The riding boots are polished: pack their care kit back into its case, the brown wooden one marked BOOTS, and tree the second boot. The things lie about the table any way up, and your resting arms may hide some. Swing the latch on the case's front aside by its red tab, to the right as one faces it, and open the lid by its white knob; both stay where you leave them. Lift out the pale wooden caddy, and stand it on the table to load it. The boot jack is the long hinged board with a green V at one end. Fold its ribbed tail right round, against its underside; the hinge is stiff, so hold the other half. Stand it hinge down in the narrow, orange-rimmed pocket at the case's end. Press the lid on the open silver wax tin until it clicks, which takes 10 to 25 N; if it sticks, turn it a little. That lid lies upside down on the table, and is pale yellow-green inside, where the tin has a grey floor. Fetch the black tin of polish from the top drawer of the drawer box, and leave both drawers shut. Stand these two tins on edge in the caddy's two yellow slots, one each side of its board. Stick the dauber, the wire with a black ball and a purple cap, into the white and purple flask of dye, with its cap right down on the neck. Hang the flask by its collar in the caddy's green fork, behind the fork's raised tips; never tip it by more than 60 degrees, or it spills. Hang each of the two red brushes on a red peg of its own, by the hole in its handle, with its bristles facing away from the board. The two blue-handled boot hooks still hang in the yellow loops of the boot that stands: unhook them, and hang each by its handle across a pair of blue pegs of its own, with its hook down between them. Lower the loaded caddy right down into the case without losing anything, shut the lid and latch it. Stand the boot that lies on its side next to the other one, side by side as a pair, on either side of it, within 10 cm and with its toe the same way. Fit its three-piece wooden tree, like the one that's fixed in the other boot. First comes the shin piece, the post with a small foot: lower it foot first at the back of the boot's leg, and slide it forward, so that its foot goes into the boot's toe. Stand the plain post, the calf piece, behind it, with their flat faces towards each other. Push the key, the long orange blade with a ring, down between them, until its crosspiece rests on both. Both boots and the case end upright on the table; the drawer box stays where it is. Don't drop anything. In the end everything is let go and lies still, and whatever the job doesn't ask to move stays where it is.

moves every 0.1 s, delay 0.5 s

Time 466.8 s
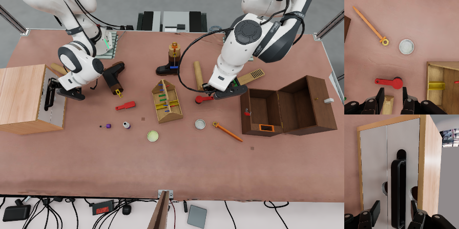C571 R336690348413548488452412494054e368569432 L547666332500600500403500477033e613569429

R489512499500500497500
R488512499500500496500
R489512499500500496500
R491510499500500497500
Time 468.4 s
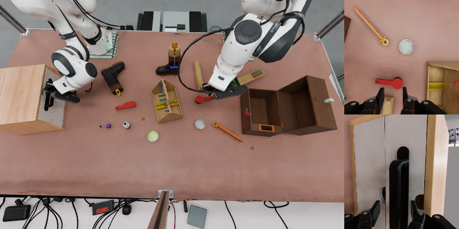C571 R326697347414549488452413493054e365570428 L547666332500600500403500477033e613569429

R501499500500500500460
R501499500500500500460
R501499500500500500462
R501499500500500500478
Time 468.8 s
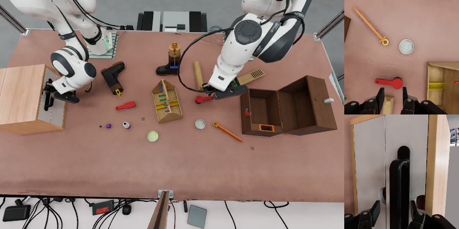C571 R326697347414550489451413494054e365570428 L547666332500600500403500477033e613569429

R501500500500500500480
R501500500500500500480
R501500500500500500480
hold
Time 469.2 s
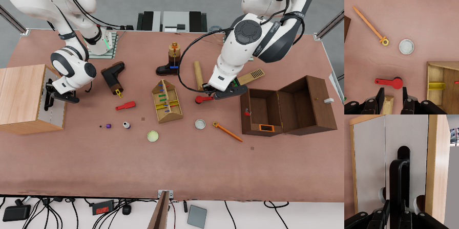C571 R326697347414550489451413494020e365570428 L547666332500600500403500477033e613569429

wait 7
R513500502
R524500503
R539500505
R552500507
R545500506
R547499506
R546499506
R536499505
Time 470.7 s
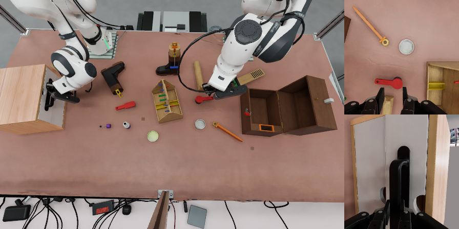C571 R326697347414550489451413494019e365570428 L547666332500600500403500477033e613569429

R540499505
R542499506
R537499505
R537499505
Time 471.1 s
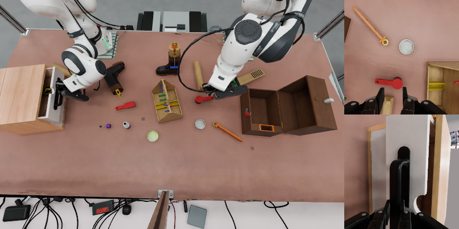C571 R339697349414550487450413493019e369570428 L547666332500600500403500477033e613569429

R534499505
R532499504
R529499504
R524499503
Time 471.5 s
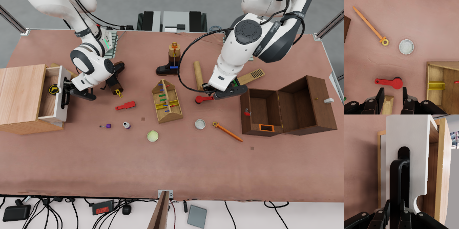C571 R349697350415550486450413493019e371571427 L547666332500600500403500477033e613569429

R521499503
R519499503
R519499502
R519499503
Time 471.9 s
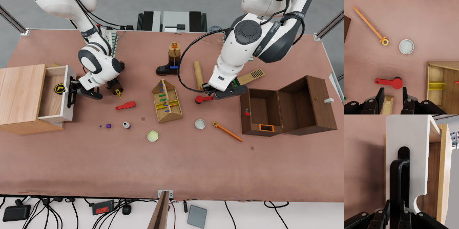C571 R357697351415550486450413493019e374572426 L547666332500600500403500477033e612569429

R519499503
R519499502
R516499502
R513499502
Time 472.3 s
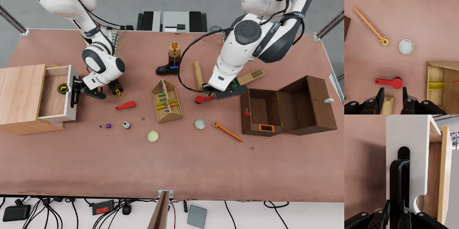C571 R361697351415550486450413493019e375572425 L547666332500600500403500477033e612569429

R510499501
R509499501
R509499501
R509499501
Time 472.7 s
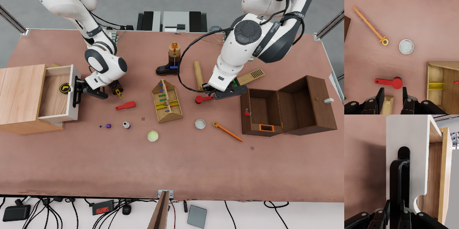C571 R364697352415550486450413493019e376573425 L547666332500600500403500477033e612569429

R508499501
R506499501
R503499500
hold
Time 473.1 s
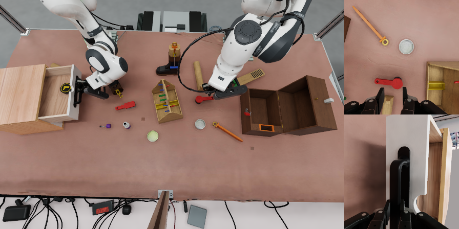C571 R365697352415550486450413493019e376573425 L547666332500600500403500477033e612569429

hold
R498499499
R498499499
R498499499
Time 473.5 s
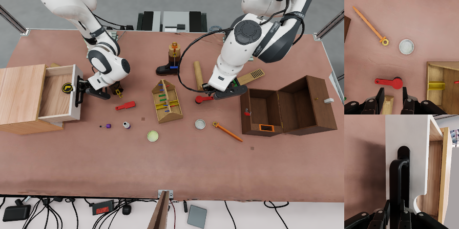C571 R367697352414550489451413494019e377574423 L547666332500600500403500477033e612569429

R498499499
R498499499
R498499499
R498499499
R498499499500500500535
R498499499500500500535
R498499499500500500535
R498500501501500500525
R497500502501499500513
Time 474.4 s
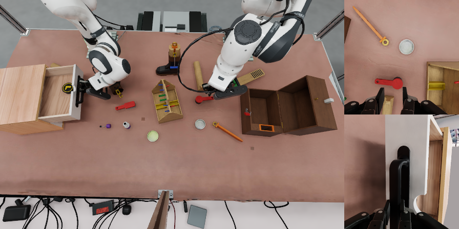C571 R367697352414550489451413494019e377574423 L547666332500600500403500477033e612569429

R497501502
R497501502
R497501502
R497501502
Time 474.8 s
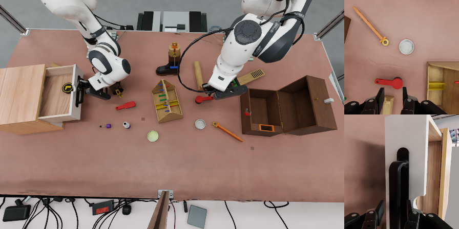C571 R368697352414550489451413494047e377574423 L547666332500600500403500477033e612569429

R497501502
R497500501
hold
hold
hold
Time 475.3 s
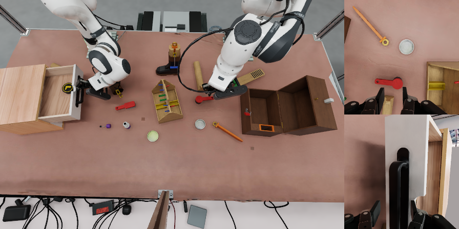C571 R367697352414550489451413494054e377574423 L547666332500600500403500477033e612569429

hold
hold
hold
hold
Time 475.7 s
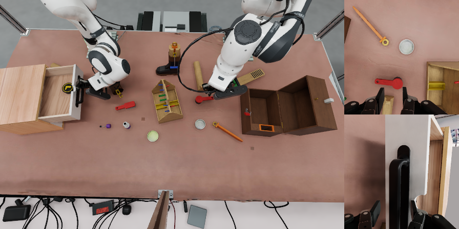C571 R367697353414550489451413493054e377574423 L547666332500600500403500477033e612569429

hold
hold
hold
hold
hold
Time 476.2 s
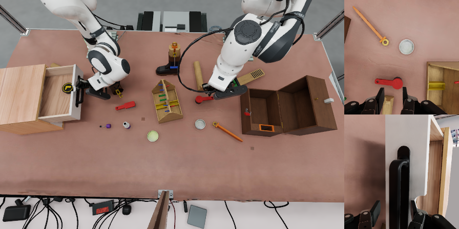C571 R367697352414550489451413493054e377574423 L547666332500600500403500477033e612569429

hold
R510495502
R519490503
R529481505
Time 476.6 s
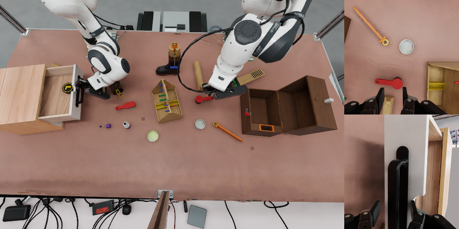C571 R367697352414550488451413493054e377573424 L547666332500600500403500477033e612569429

R538473507500502500500
R527460511501506498500
R514450514501509497500
R494442517501515493500
R481437521501519489500
R473443522500522486500
R471450523500523484500
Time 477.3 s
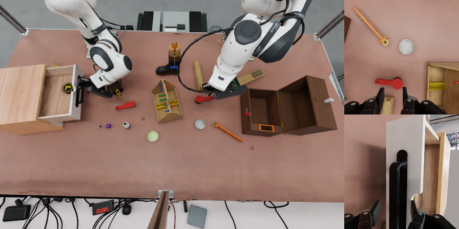C571 R371694352415550486450414493054e377573425 L547666332500600500403500477033e612569429

R474462523499523484534
R479473523498523483534
R484482522497522483533
R487488519496522482520
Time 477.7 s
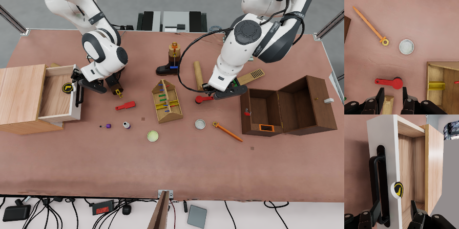C571 R372680355416555494445416498054e375568435 L547666332500600500403500477033e612569429

R491494516495521482508
R492498513494521481500
R494501510493521481500
R495504508492520482500
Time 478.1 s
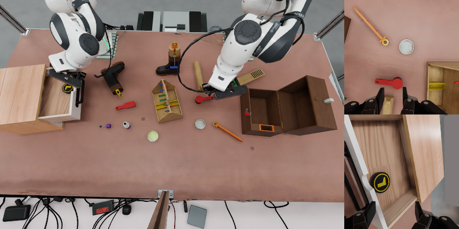C571 R362666359426567509434426514068e371565450 L547666332500600500403500477033e612569429

R496507506492520482500
R498509505491520482500
R498513503490521482500
R498515501489521483500
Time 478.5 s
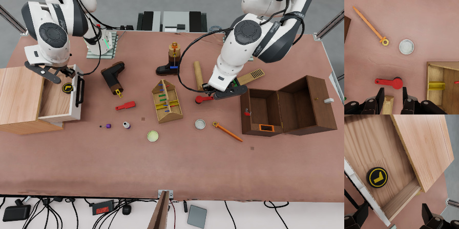C571 R356662363441579519428438532088e368564457 L547666332500600500403500477033e612569429

R498519500489522484500
R498522499488522484500
R498528498488523484500
R496532497488523484500
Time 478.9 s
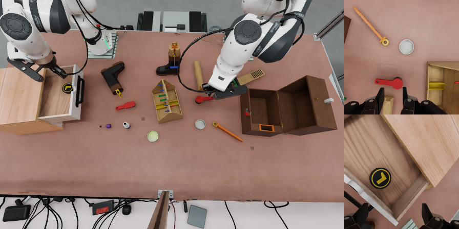C571 R351663363459589520427454550088e366564462 L547666332500600500403500477033e612569429

R497533498490520487500
R500530499493516489500
R503526500495513491500
R506521499497511493500
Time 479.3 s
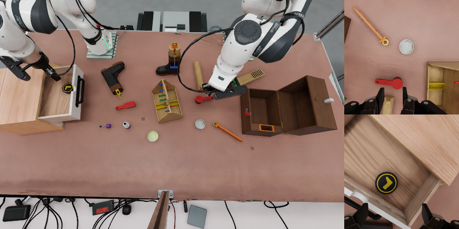C571 R347669362479597514433475570088e364564466 L547666332500600500403500477033e612569429

R506516498498510494500
R506514498499509495500
R506513497500508495500
R505513497500507495500
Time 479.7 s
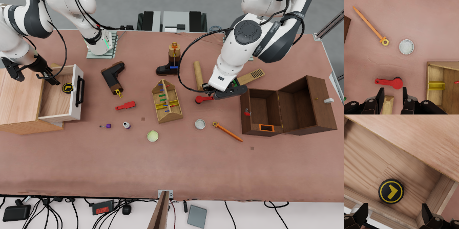C571 R343679361491600505442491581088e363564467 L547666332500600500403500477033e612569429

R505513497500507495500
R505514497501507496500
R505514497501506496500
R505511496502505496500
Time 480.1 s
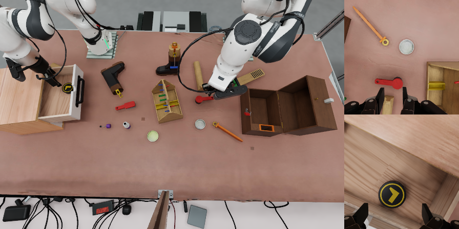C571 R343683361495600501446497584088e363564467 L547666332500600500403500477033e612569429

R505509496502505496500
R505507496503505497500
R506507495503504497500
R506507495503504497500
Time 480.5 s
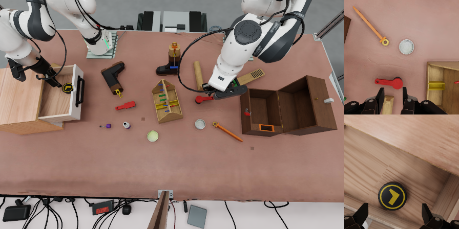C571 R342685361496600498448500586088e363564467 L547666332500600500403500477033e612569429

R506507495503504497500
R505506495503504497500
R503503494502503498500
R502500495
R501498497
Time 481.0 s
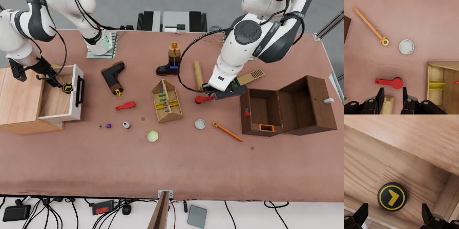C571 R342686361497600498449501586088e362564467 L547666332500600500403500477033e612569429

R502498500
R502497502
R502498503
R502498503
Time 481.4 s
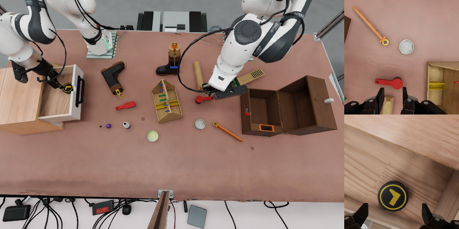C571 R343688360500600499452500588088e362564464 L547666332500600500403500477033e612569429

R502498503
R502498502
R502498502
R501498501
